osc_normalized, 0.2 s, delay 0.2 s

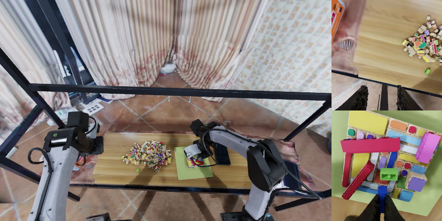R 306 -158 62, -1 -1 -100, 96 29 -1, 6. L 275 340 250, 36 4 -93, 12 -99 0, 31. Camera -48 63 843, 67 -5 -74, -6 -100 1

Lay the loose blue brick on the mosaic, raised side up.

[0.001, 0.000, -0.009, 0.000, 0.000, 0.000, 0.95, 0.000, 0.000, 0.000, 0.000, 0.000, 0.000, 0.36]
